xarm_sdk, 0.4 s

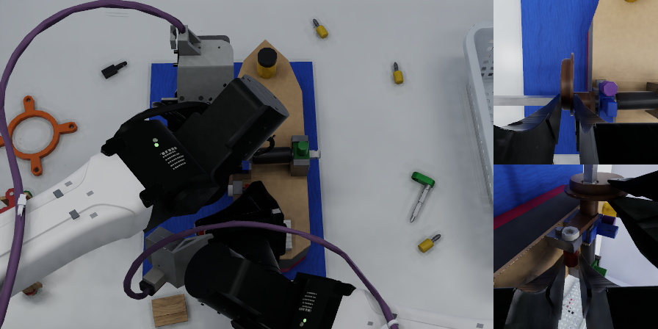R 260 -7 113, 84 28 -47, 48 2 88, 14. L 320 53 143, 70 3 -71, 5 -100 0, 13. Camera 4 4 860, 37 0 -93, 2 -100 1
right.set_servo_cartesian([260.2, -6.6, 113.1, 118.0, -7.1, 104.9])
right.set_gripper_position(147)
left.set_servo_cartesian([319.6, 53.3, 143.3, -179.8, -44.8, 2.5])
left.set_gripper_position(132)

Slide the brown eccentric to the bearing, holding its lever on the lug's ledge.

right.set_servo_cartesian([260.3, -6.5, 113.0, 118.0, -7.2, 104.9])
right.set_gripper_position(0)
left.set_servo_cartesian([320.9, 53.1, 142.7, -179.3, -44.7, 2.1])
left.set_gripper_position(284)
